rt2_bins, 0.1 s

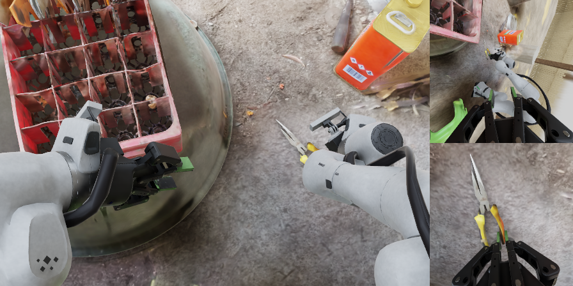R 441 -275 17, 7 6 -100, 60 -80 0, 13. L 304 121 541, 20 -73 -65, 46 -51 73, 46. Camera 116 120 1442, 26 -6 -96, -1 -100 6

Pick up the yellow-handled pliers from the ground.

0 128 128 128 128 128 128 254 127 127 128 126 126 127 121
